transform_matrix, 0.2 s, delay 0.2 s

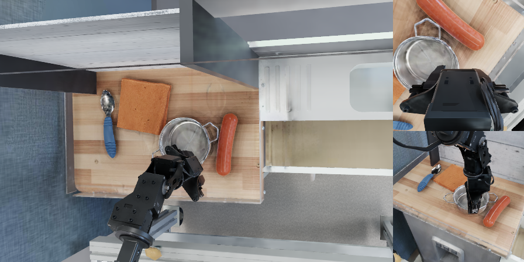R 252 -35 55, 0 -1 -100, -87 -49 1, 37. Camera 344 -257 719, -4 30 -95, -3 -95 -30
matrix: 0.487 -0.873 -0.004 0.252 -0.873 -0.487 -0.010 -0.035 0.006 0.009 -1.000 0.055; gripper: 0.037

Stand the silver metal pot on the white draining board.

matrix: 0.485 -0.874 -0.009 0.253 -0.874 -0.485 -0.007 -0.035 0.002 0.011 -1.000 0.028; gripper: 0.036
